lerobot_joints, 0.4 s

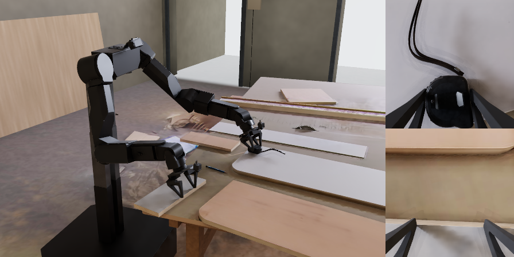R joints -16 13 0 -84 -11 -12 76, 472 -314 32, 39 -8 -92, -23 -97 -1, 92. L joints 47 -11 -21 39 19 -22 -47, 653 183 50, 51 -26 -82, -45 -89 0, 56. Camera 982 -1669 829, -32 88 -34, 94 34 0
{"right_j1.pos": -15.7, "right_j2.pos": 12.7, "right_j3.pos": -0.2, "right_j4.pos": -83.9, "right_j5.pos": -11.0, "right_j6.pos": -11.9, "right_j7.pos": 76.4, "right_grip.pos": 92, "left_j1.pos": 46.7, "left_j2.pos": -11.0, "left_j3.pos": -20.6, "left_j4.pos": 38.5, "left_j5.pos": 19.3, "left_j6.pos": -22.5, "left_j7.pos": -46.6, "left_grip.pos": 56}

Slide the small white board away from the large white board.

{"right_j1.pos": -14.0, "right_j2.pos": 12.7, "right_j3.pos": -0.2, "right_j4.pos": -83.3, "right_j5.pos": -11.2, "right_j6.pos": -12.0, "right_j7.pos": 77.0, "right_grip.pos": 92, "left_j1.pos": 49.0, "left_j2.pos": -10.3, "left_j3.pos": -21.4, "left_j4.pos": 33.2, "left_j5.pos": 18.4, "left_j6.pos": -23.2, "left_j7.pos": -43.7, "left_grip.pos": 15}
